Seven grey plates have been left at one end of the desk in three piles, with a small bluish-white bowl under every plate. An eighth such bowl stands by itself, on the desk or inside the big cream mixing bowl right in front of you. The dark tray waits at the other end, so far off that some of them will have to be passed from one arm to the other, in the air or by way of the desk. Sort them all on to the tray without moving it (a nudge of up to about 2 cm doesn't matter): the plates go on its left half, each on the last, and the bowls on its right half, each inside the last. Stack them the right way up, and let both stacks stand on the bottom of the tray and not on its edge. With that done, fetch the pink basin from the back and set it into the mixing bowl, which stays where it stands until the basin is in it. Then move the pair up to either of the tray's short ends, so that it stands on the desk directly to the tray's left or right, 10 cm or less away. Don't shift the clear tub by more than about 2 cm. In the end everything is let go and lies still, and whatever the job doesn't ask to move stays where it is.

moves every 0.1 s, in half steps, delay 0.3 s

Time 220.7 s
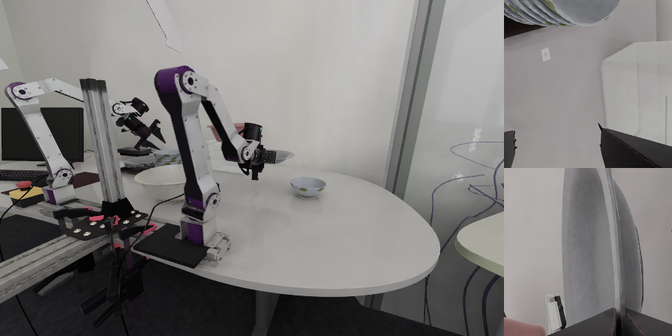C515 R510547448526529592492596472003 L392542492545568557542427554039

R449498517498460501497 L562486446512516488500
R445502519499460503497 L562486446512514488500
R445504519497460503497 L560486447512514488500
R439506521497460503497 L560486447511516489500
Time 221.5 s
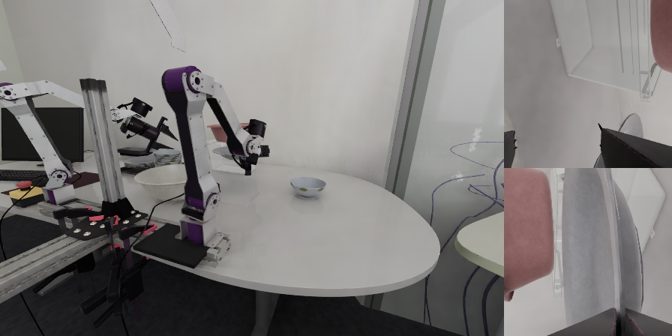C515 R490544454478527594507596474003 L414537475563552558538414535039

R485508506495490504497 L533500471504508494500
R496508500 L537496474506506493500
R497506497 L540498470506508493500
R496506495 L525500481505506496500
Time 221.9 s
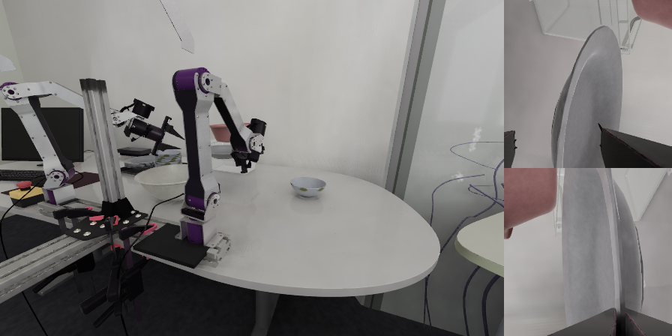C515 R479544458456527586513596477003 L425535466571544555535410526039

R496506495 L521500487503504497500
R497504497 L521498489503504497500
R499504498 L523500488503504497500
L520498491503504497500
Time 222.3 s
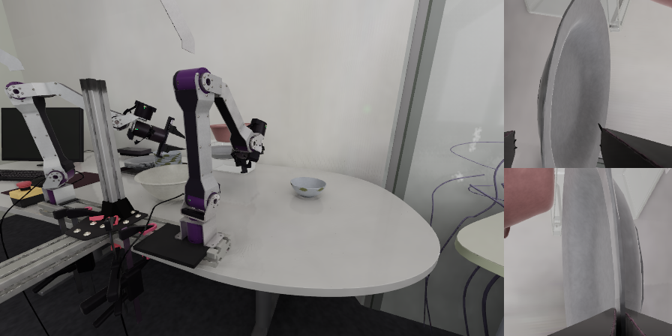C515 R479544459455527585513596476003 L431535462575539553532408522039

L518498492
L517498493503502497500
L517496493504502494500
L515496494
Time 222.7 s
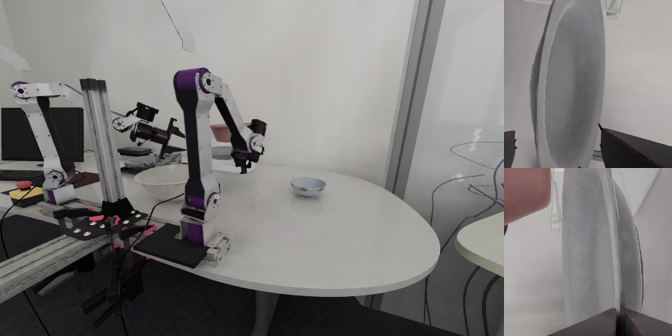C515 R479545458454528584512596475003 L434535460577537552531407521039

L508498494
L505498496
L504494498
L502494499
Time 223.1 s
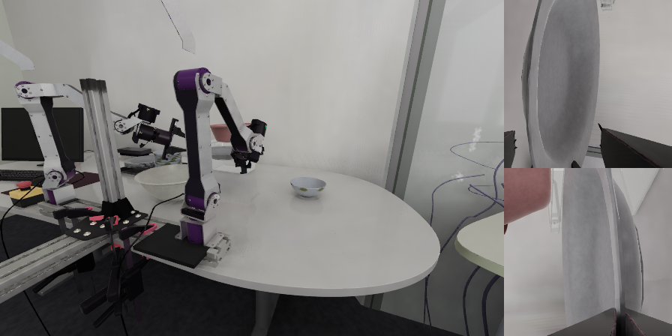C515 R479545458454528584512596475003 L437536459578535551529406519039

L502494499
L502494499
L502496499
L500496500
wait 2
